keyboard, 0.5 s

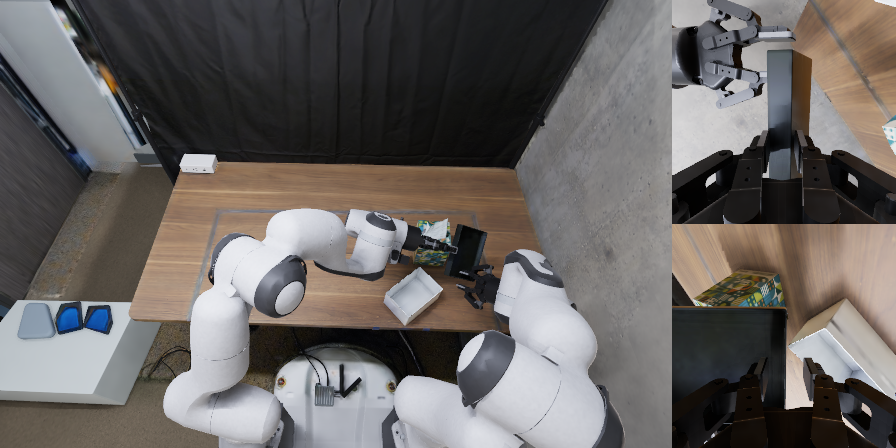R 390 1050 508, -44 66 61, -26 56 -79, 32. L 341 989 583, 95 28 -12, -16 78 60, 22. Camera 1236, 0 83 56, 100 0 0

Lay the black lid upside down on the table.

R> x32 L> x22
